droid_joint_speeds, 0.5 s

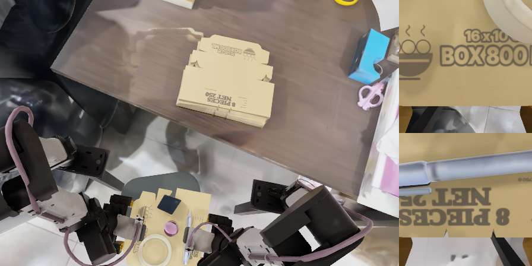R joints 136 106 24 6 15 44, -148 -114 -83, 1 34 -94, 100 1 1, 94. L joints -141 102 22 2 -16 -49, -145 128 -74, 2 -35 -94, -100 -1 -2, 94. Camera -113 -23 867, 28 -1 -96, 19 -98 6

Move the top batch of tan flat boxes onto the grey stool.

[-0.05, 0.77, 0.09, 0.79, -0.08, -0.06, 0.00, 0.03, 0.79, 0.04, 0.82, 0.05, 0.03, 0.00]
